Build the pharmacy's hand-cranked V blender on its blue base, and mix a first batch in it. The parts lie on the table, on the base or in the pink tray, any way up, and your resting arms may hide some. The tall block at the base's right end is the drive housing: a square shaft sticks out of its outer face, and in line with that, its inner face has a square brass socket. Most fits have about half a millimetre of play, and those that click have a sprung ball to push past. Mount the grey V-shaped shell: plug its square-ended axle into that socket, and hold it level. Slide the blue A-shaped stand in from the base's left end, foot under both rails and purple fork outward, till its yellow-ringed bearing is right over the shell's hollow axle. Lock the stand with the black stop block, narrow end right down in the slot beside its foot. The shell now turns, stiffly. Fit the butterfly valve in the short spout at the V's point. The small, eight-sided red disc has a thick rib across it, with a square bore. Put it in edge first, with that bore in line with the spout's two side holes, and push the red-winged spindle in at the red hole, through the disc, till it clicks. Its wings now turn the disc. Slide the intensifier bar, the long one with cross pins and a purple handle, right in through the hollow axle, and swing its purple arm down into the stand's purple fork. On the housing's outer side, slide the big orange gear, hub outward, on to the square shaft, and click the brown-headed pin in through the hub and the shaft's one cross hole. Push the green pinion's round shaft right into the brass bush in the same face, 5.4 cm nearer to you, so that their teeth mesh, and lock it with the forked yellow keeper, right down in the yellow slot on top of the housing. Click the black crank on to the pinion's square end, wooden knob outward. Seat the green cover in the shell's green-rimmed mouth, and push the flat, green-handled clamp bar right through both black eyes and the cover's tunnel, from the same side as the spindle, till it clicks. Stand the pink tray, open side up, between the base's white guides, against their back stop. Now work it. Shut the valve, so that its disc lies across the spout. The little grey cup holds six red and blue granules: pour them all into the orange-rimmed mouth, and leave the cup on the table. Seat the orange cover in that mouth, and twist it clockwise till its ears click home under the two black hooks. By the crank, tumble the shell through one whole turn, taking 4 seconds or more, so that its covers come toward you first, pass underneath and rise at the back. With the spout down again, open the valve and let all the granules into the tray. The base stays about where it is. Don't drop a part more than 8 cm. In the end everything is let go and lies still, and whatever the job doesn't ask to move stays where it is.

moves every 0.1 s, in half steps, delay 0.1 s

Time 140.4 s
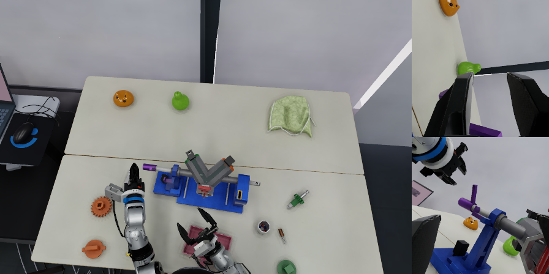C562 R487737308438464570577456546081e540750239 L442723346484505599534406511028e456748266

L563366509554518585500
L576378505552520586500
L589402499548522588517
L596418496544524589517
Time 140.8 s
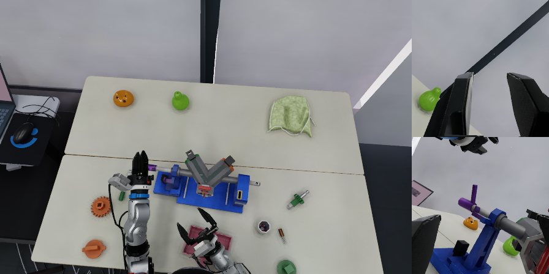C562 R487737308438464570577456546081e540750239 L456700347504468595575438475034e448744270

L598448492537526590510
L596466490533524592500
L590496491527524591500
L584514492523524592500
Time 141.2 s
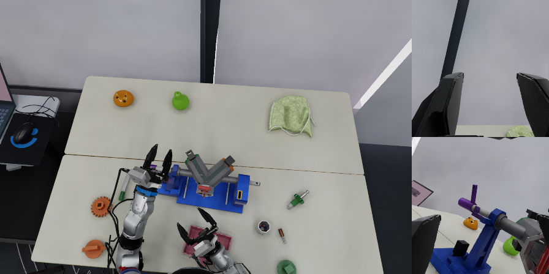C562 R487737308438464570577456546081e540750239 L478692344547462580586501449044e440736274

L567540498517524595500
L553556500512522597500
L525576506504518596500
L507588509500514597500
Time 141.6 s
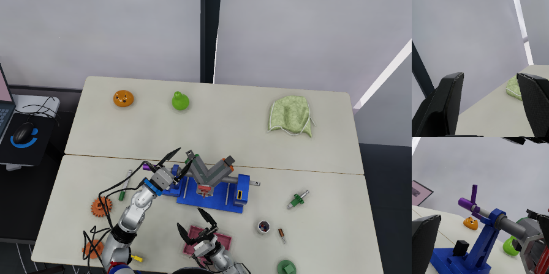C562 R487737308438464570577456546081e540750239 L489704342575496566559551437044e433726277

L474598514492510596500
L451602517488506597500
L416598520482498594500
L396592519479494592500
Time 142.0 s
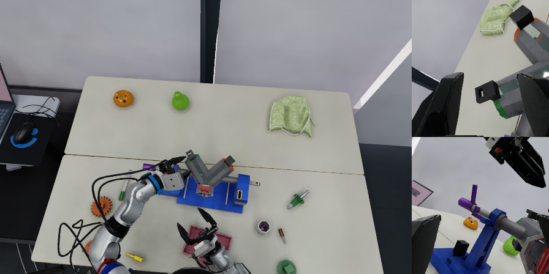C562 R487737308438464570577456546081e540750239 L485721342570540559520569430044e429717278

L380576519476488579500
L376560516478484572500
L383540515480482558500
L389526514483480550500
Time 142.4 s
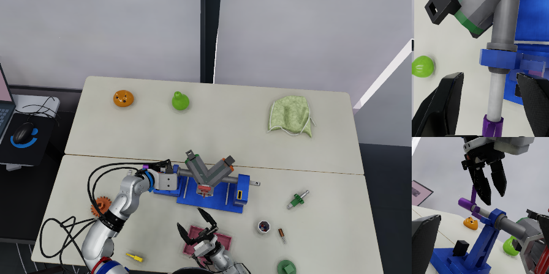C562 R487737308438464570577456546081e540750239 L467735343540576552491559420044e428710279

L403514516484480538500
L411506517487480533500
L432498524493484521500
L449496529496488514500
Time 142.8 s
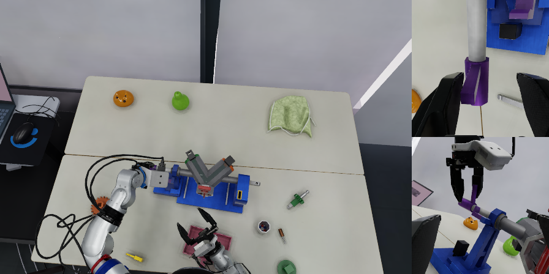C562 R487737308438464570577456546081e540750239 L453740344517588545484548414044e430707281

L470490524499490504500
L479484517504492499500
L488480510505492497500
L492478511507494495500
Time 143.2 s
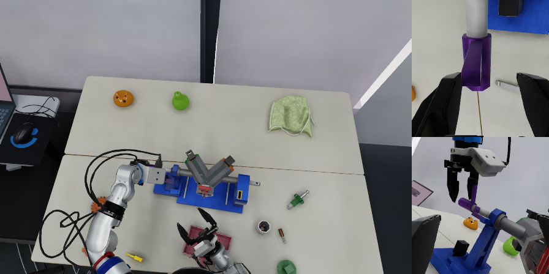C562 R487737308438464570577456546081e540750239 L450741346512590543483544412044e432706282

L492478511507494495500
L494478511507494493500
L495480509507494493500
L497486506505496497500
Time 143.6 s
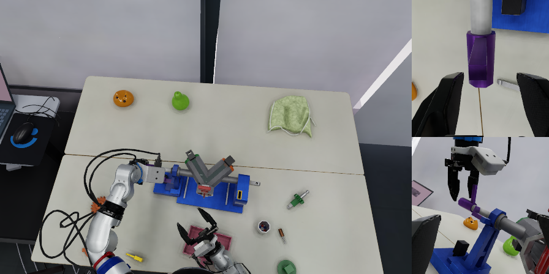C562 R487737308438464570577456546081e540750239 L450739347513588545485547413044e432706282

L497492504
hold
hold
hold
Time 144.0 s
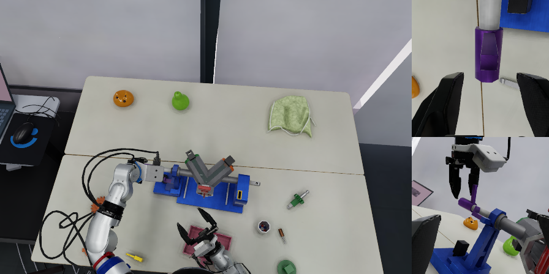C562 R487737308438464570577456546081e540750239 L449739347513588546486547413044e433706283

L505516509493502503500
L510532518485504506500
L506540517487502506500
L496542512491500505500
L495532507
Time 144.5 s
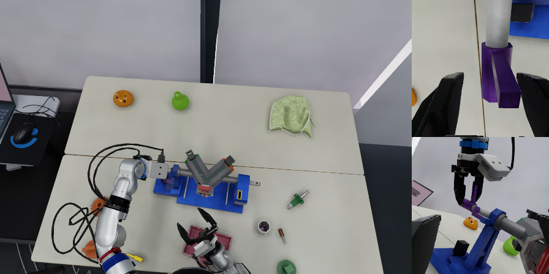C562 R487737308438464570577456546081e540750239 L451743350512590541485543411044e437706286

L501528506
L498520502498500502460
L498514500498500502460
L498510498498502502470
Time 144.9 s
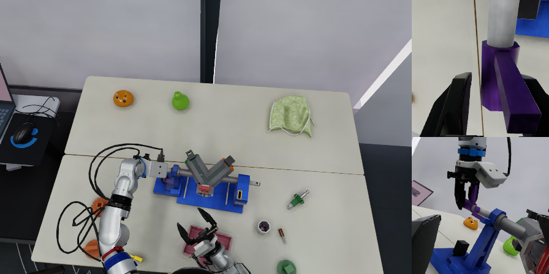C562 R487737308438464570577456546081e540750239 L451745351512590541485543411022e439707287

L500510498498502502480
L500510498498502502480
L500510498498500502480
L503508496
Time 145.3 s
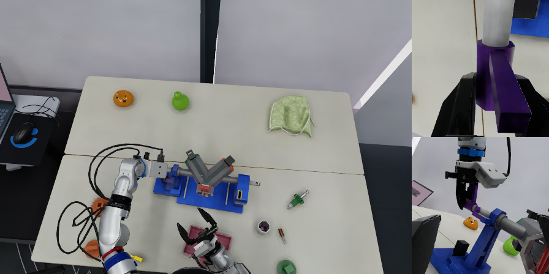C562 R487737308438464570577456546081e540750239 L451745351512590541485543411022e439707287

L503508496
L500508498
L500508498
L500508498
L502508498
L502508498
L502508498
L501502494499500504490
L501496492499498504490
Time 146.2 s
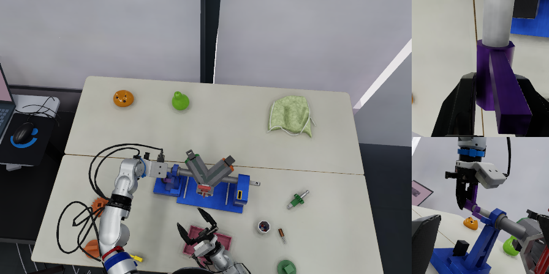C562 R487737308438464570577456546081e540750239 L451745351512590541484543411022e439707287

L501498494
L507498495
L511500495
L517498496500502500490
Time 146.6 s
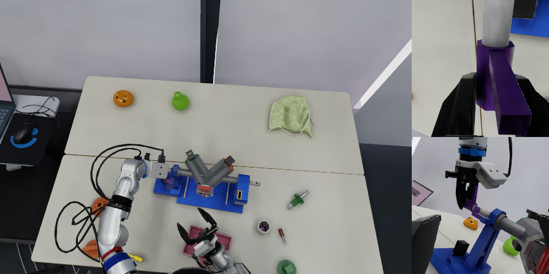C562 R487737308438464570577456546081e540750239 L452745350510591541485542411022e438707287

L517498496
L515500496
L517500496
L519500497
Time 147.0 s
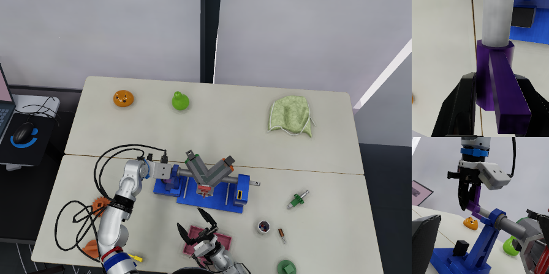C562 R487737308438464570577456546081e540750239 L454745350510590542485543411022e438708287

L517498496
L517498496
L517498496
L519498497
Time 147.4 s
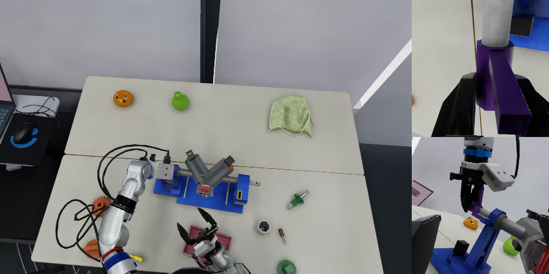C562 R487737308438464570577456546081e540750239 L456745350510590541485543411022e439708287

L523498495
L527498496
L529498496
L533498495500506498490
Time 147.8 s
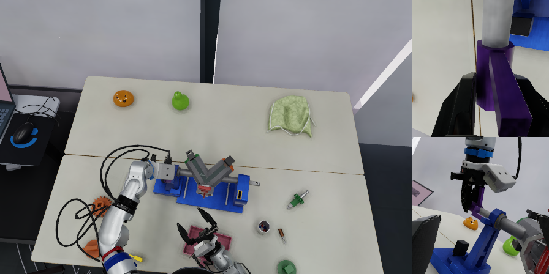C562 R487737308438464570577456546081e540750239 L456745349507590542486543411022e439708287

L537498495501508496490
L500500500500500500490
hold
L506500499
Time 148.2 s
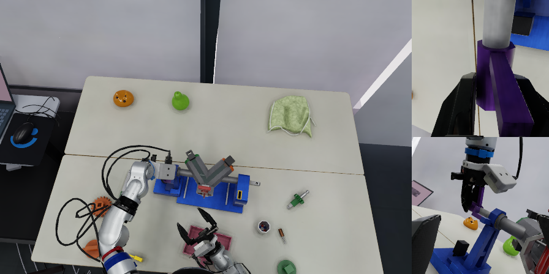C562 R487737308438464570577456546081e540750239 L456745349507590543486543411022e439708287

L504500499
L504500499
L504498499498500502490
L505498497495500503490
L508498497
